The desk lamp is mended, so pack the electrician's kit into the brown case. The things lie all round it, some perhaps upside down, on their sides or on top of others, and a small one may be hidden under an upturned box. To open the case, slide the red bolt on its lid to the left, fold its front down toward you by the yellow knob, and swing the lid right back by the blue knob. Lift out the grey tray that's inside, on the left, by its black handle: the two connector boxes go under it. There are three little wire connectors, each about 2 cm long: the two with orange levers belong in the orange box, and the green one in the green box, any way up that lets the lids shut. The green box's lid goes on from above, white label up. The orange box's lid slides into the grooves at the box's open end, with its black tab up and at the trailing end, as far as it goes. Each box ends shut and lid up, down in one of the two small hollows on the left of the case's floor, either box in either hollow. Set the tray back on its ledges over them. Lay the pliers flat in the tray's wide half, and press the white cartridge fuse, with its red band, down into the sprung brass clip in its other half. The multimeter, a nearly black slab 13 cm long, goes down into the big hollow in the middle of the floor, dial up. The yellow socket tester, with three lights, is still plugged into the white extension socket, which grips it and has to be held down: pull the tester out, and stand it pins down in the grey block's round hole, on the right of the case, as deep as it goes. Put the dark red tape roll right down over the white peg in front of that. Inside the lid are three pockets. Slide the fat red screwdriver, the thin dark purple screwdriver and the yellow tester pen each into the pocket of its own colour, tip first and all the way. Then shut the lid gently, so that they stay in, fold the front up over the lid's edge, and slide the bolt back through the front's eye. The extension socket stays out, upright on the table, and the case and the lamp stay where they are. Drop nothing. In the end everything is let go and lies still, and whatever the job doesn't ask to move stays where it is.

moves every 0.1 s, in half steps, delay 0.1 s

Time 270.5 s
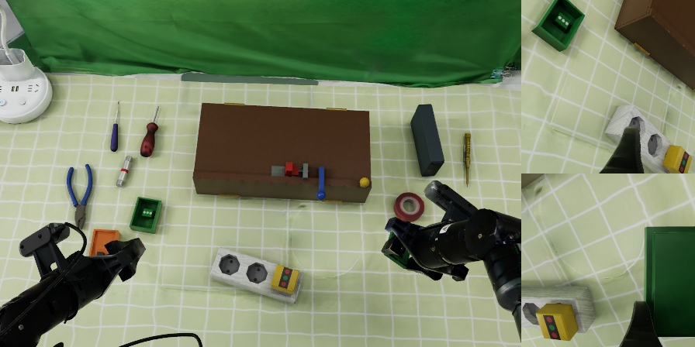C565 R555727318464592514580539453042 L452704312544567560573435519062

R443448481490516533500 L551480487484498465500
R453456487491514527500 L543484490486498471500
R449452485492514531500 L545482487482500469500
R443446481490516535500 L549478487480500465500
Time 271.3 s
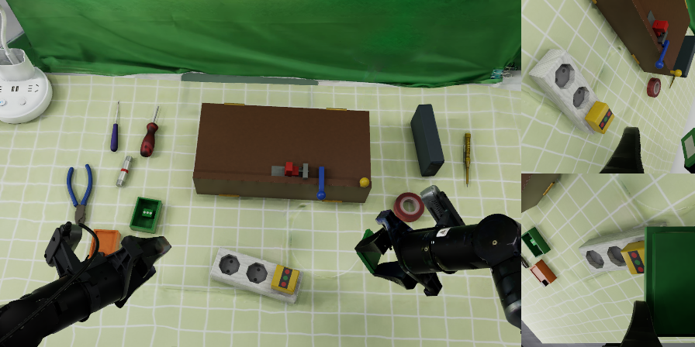C565 R540712313440578515555554437042 L465697309563557553548418532062

R449454481490514531500 L543488490474502473500
R443452477488514533500 L547484487472504469500
R453460483490512529500 L539488490475504475500
R449456483488514531500 L543486488473504475500
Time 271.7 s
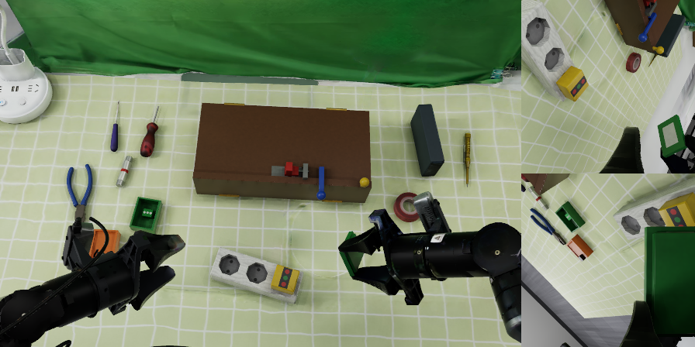C565 R531703309428567516539559429042 L473693307573552545533416543062

R445450481488516535500 L549484487470504474500
R455458486490516529500 L539488490475504477500
R451454487490516531500 L541488488471504478500
R447450487490518533500 L547484487469506476500
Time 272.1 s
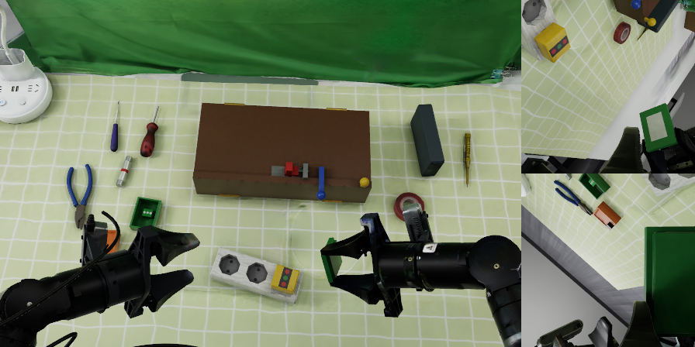C565 R524697306420558517527559424042 L478691306578548539524418552062

R455458490492516529500 L539488488473506479500
R455456490490518529500 L539488488471506480500
R455456490490518529500 L541488488469506480500
R457458490490516529500 L539488488471506482500
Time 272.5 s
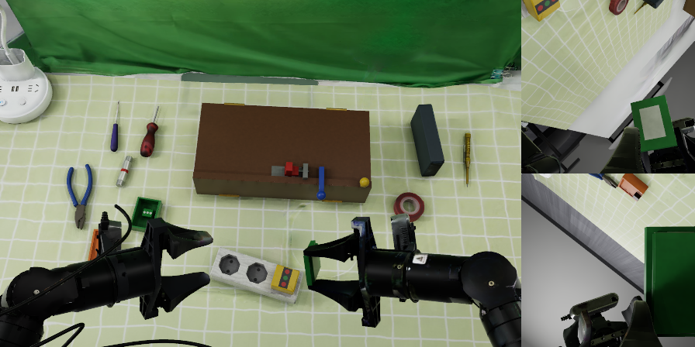C565 R516690303414546521512559420042 L484688305584543532515424563062

R464462494491514527500 L539488486471506482500
R470468496491512523500 L537490488471508484500
R474472497493512518500 L533490488473508485500
R480476499493510516500 L529490488477506487500
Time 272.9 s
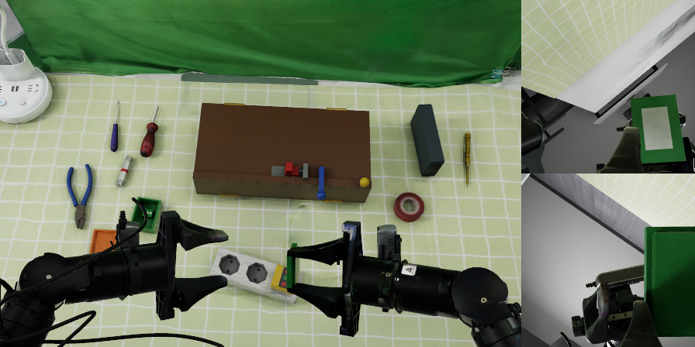C565 R509684300410535525499556417042 L490686305589539523509434575062

R488486503495508510500 L522496491484506493500
R494492504496506506500 L520498491486506493500
R498496504 L520498491486506493500
R500498504 L522498491484506493500
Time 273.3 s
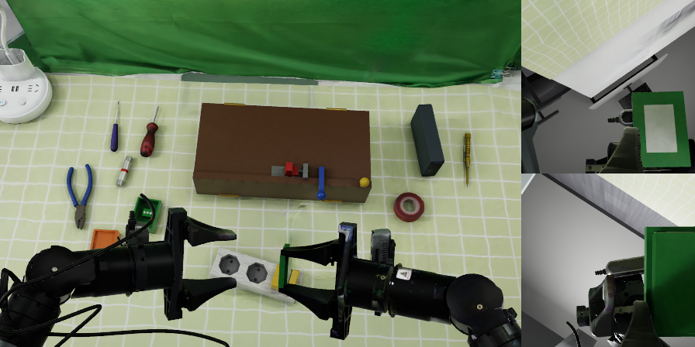C565 R508682300409532526495554416042 L492685304591537520507439579062

R500498504 L524496491482506493500
R500500504 L524496491482506493500
R500498504 L518498491486506495500
L512502491490504497500
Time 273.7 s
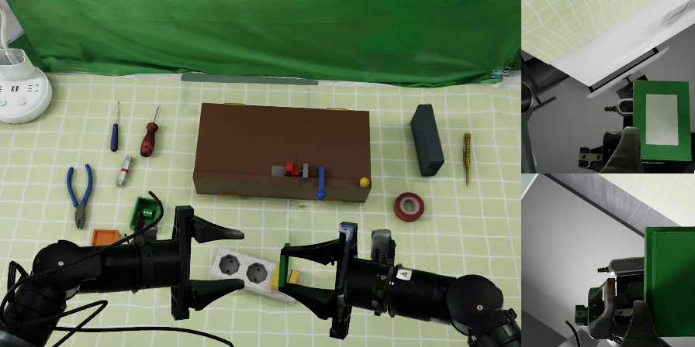C565 R508682301409532527493554416042 L495683303593534516506445583062

L508504494494504498500
L508504494496504500500
L506506494496504500500
L506506494494504500500
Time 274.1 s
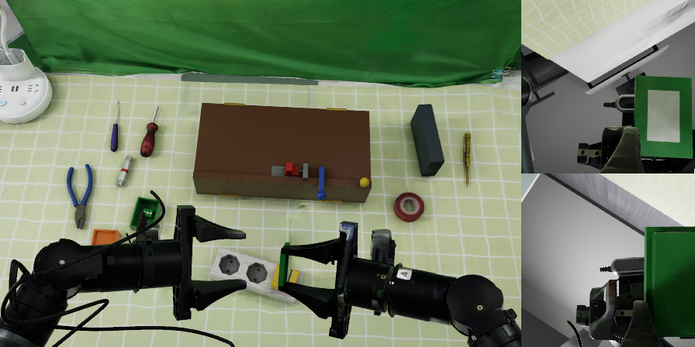C565 R508682301409531528493554416042 L496683303593534516506445583062

L506504496
L504504496
hold
hold
